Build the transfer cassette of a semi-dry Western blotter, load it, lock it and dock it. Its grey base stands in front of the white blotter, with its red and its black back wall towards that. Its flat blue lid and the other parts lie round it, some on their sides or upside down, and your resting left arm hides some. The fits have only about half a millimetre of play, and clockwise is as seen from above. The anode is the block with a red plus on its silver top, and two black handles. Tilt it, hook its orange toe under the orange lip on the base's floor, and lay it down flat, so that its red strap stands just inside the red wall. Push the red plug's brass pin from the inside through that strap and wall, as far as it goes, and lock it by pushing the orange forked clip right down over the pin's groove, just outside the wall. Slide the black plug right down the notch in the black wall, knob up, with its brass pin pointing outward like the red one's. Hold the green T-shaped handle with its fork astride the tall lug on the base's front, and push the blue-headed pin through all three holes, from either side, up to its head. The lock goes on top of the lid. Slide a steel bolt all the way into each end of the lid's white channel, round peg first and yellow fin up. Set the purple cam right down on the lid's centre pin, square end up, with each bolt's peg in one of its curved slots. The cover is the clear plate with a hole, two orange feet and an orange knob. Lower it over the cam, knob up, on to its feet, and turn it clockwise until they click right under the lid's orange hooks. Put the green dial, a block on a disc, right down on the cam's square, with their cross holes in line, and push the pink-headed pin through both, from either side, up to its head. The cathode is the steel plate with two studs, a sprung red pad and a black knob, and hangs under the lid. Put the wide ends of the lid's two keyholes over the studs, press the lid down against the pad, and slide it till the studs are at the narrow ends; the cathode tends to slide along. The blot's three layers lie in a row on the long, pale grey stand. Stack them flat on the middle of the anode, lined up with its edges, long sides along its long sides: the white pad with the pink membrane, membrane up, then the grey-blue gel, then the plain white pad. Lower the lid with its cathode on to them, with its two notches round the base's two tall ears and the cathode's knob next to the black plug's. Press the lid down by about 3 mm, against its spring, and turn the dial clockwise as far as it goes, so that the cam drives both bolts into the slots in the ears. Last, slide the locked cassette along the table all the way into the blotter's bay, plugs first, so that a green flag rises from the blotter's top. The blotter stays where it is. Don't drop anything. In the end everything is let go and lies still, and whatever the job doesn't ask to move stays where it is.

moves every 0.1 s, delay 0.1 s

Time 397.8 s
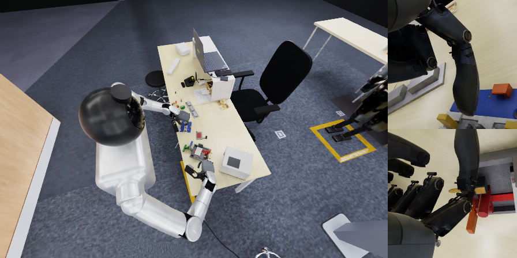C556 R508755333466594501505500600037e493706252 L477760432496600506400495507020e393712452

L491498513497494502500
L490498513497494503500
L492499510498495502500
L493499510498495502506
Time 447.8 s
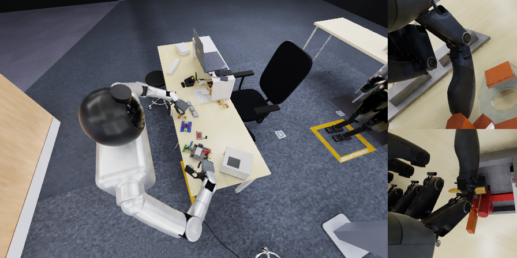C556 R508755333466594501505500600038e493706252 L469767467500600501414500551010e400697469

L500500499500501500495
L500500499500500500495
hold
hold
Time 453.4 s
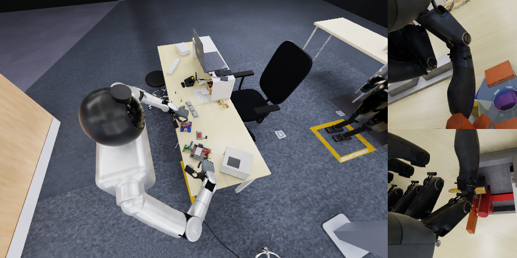C556 R508755333466594501505500600038e493706252 L476761440499600501400499502010e392704463

L501498501501500499495
L501497501
L501498501
hold
hold
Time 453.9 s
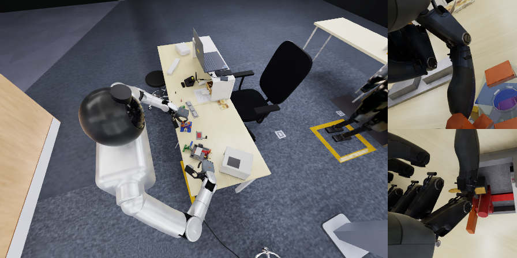C556 R508755333466594501505500600038e493706252 L477761440500600502400500502010e392704463

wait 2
L499502501
L500503501
L500504500
L500503499
L500503498
L500503499
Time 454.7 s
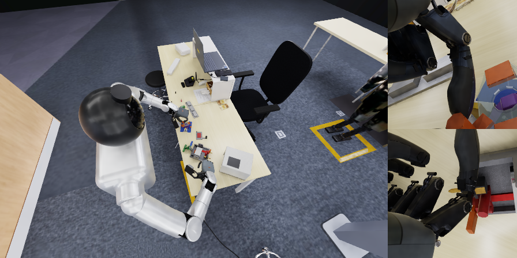C556 R508755333466594501505500600038e493706252 L477762441500600502400500502010e392704463

L500503499
L500503499
L500504498
L500504498
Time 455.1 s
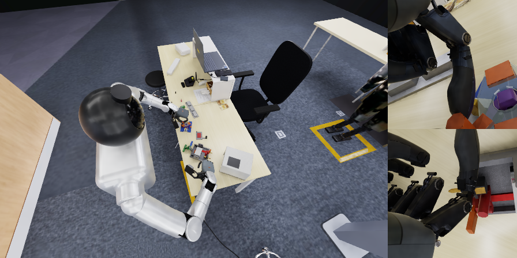C556 R508755333466594501505500600038e493706252 L477763441500600502400500502010e393704462

L500504498
L500503498
L500503498
L500503499
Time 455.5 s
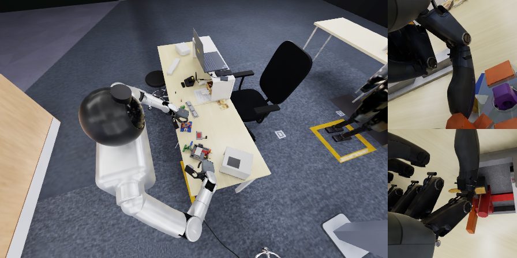C556 R508755333466594501505500600038e493706252 L477764441500600502400500502010e393705462

L500504499
L500504498
L500503498
L500502498
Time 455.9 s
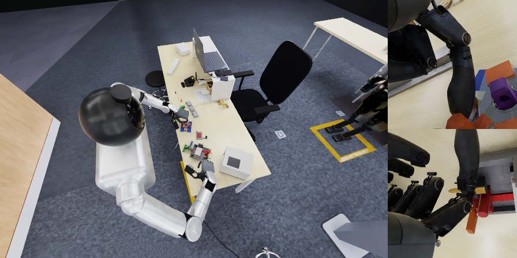C556 R508755333466594501505500600038e493706252 L476765441500600502400500502010e393705461

L500503498
L500504498
L500504499
L500504499
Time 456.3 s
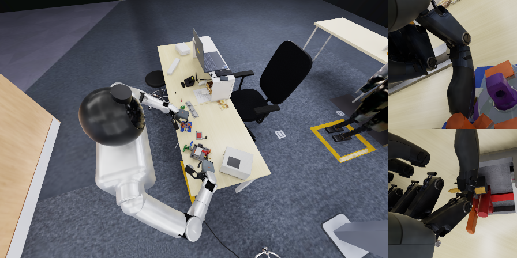C556 R508755333466594501505500600038e493706252 L477766441500600502400500502010e393705461

L500500500
L500500500
hold
hold
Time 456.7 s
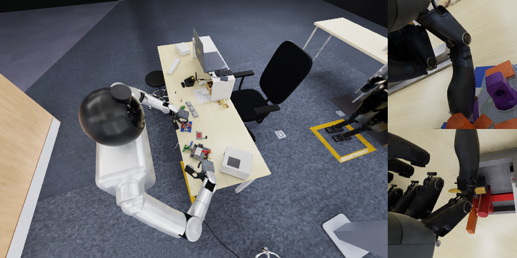C556 R508755333466594501505500600038e493706252 L477766441500600502400500502010e393705461

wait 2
L500502500
L500503500
L500504499
L499503499
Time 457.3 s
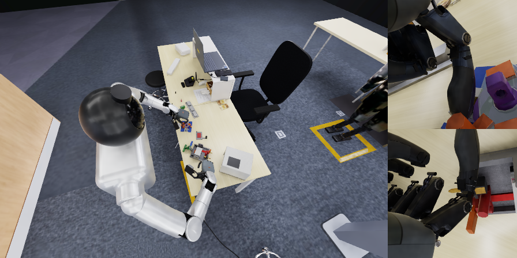C556 R508755333466594501505500600038e493706252 L477767441500600502400500502010e394705461

L498502499
L498502499
L498502499
L498502499
L498502499
L498502499
L498502499
L499502500500504501496
L500502501500507502496
L501501503500508502496
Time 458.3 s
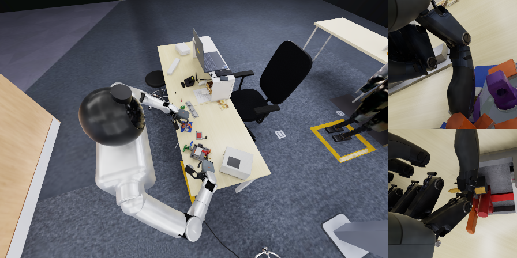C556 R508755333466594501505500600038e493706252 L478767441500600501400500506010e395705461

L501501503501508502496
L501501503501508502496
L501501504500508502496
L501501504500508501496
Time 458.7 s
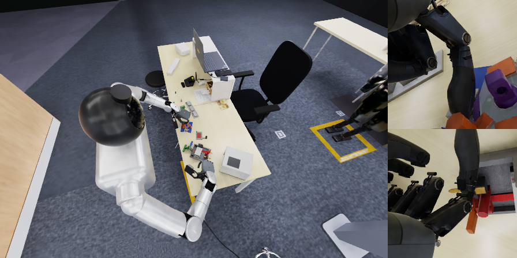C556 R508755333466594501505500600038e493706252 L478767441498600501402498518010e398704463

L501501504501508500496
L501501503501508500496
L501501504501508500496
L501501504500508500496
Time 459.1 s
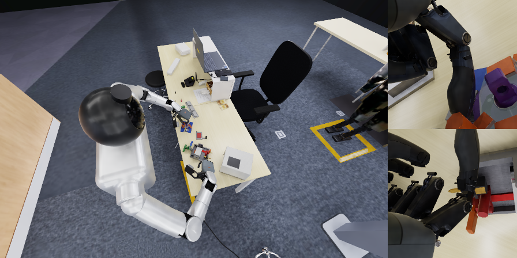C556 R508755333466594501505500600038e493706252 L479767442498600501405498530010e400702464

L501501504500507501496
L501501504501507501496
L502501504501508500496
L502501503500508500496
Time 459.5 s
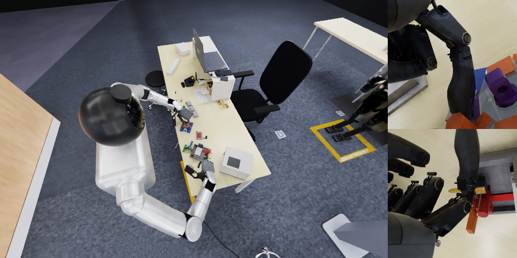C556 R508755333466594501505500600038e493706252 L479767443498600501409497541010e403701465

L502501502500508500496
L502501502501508500496
L502501502501508500496
L502501502500508500496
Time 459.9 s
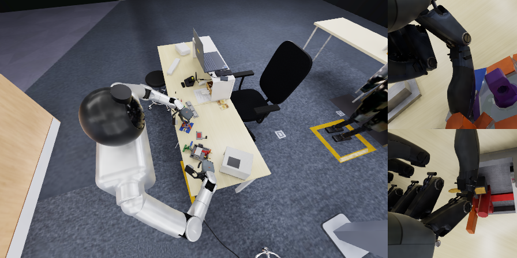C556 R508755333466594501505500600038e493706252 L480767444498600501414498551010e406700465

L503501501500508500496
L502501501500505500496
hold
hold
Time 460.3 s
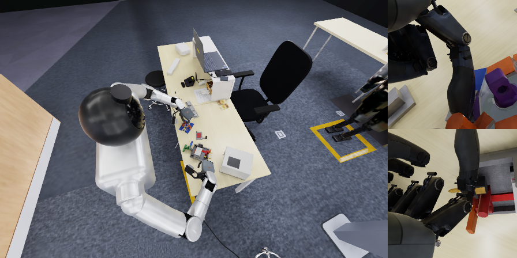C556 R508755333466594501505500600038e493706252 L481767444498600501419498559010e409699465

hold
L500501500501500500529
L500501500501500500529
L499500500500500500516
L500499499500500500506
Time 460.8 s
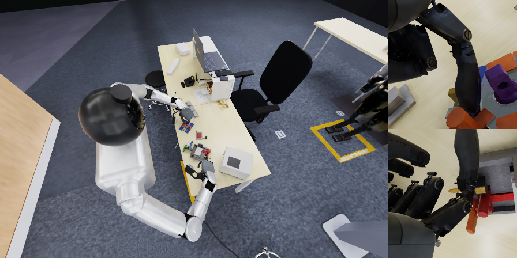C556 R508755333466594501505500600038e493706252 L481767444498600502419497559025e409699465

hold
hold
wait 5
L500492501500497500500
L501483500500495500500
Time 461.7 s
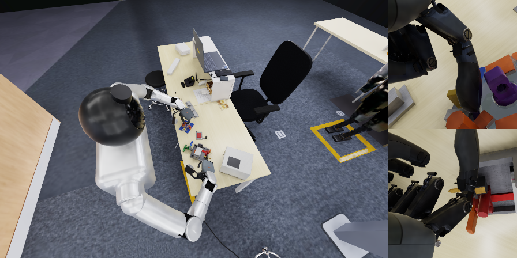C556 R508755333466594501505500600038e493706252 L481767444498600502419497558026e409699465

L502487500500489499511
L503495500499484499511
L501500498499483500515
L502500498500483500512
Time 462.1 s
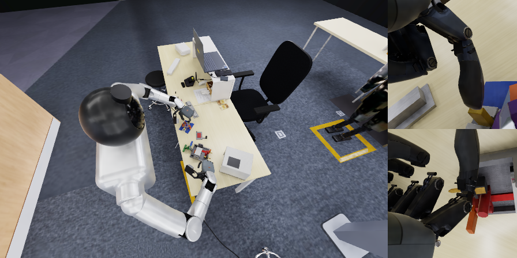C556 R508755333466594501505500600038e493706252 L482762444499600502409498542035e405699466

L502500497499484499515
L502500496499484499513
L502500496499483500515
L503500495498483499511
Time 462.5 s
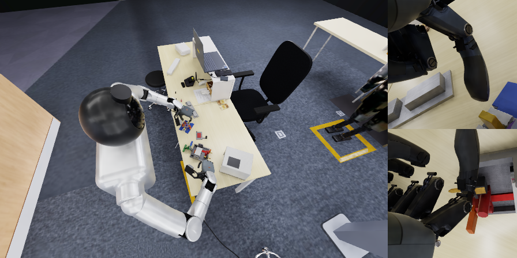C556 R508755333466594501505500600038e493706252 L484762445499600502401499517050e401702464

L502502496499490499507
L500505496499497500505
L501505498499498500505
L500505499
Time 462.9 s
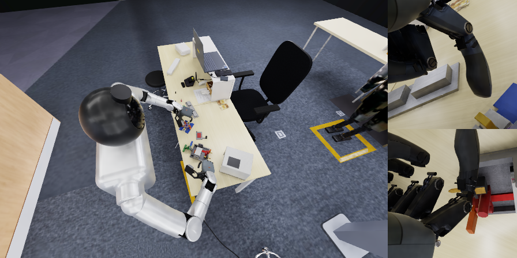C556 R508755333466594501505500600038e493706252 L484763444500600501400500504055e400705461

L500504499
L501504499500498500500
L501504498
L501503498
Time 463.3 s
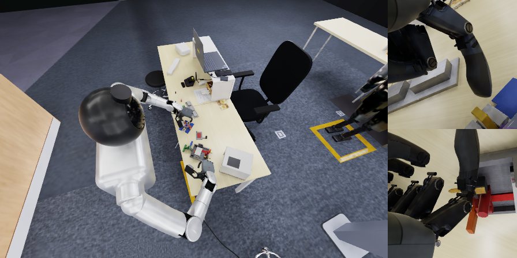C556 R508755333466594501505500600038e493706252 L484764444499600501400499502055e400705461

L500503499
L500504499
L500505498
L500504498
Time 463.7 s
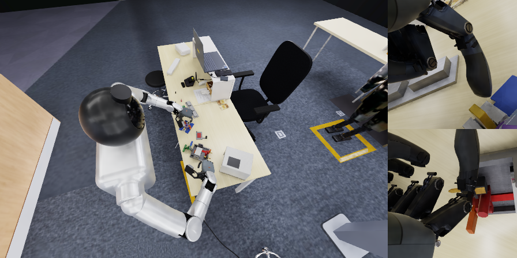C556 R508755333466594501505500600038e493706252 L484766444500600501400500501055e400706460

L500504498
L500504498
L500504497
L500503498
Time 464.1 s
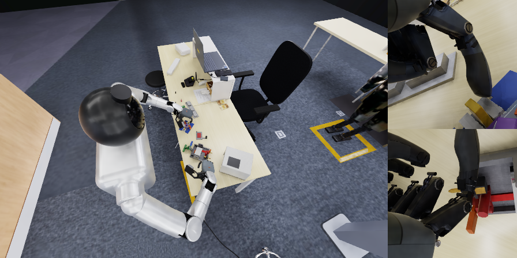C556 R508755333466594501505500600038e493706252 L484767444500600501400500501055e400706460

L500502498
L500502498
L500501498
L500501498
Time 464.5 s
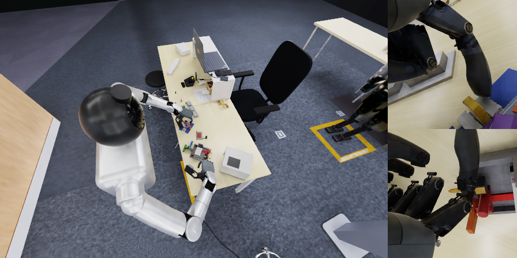C556 R508755333466594501505500600038e493706252 L484767444500600501400500501055e400706459

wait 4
L500500499
L500500498
L500500498
hold
L500499499500500500460
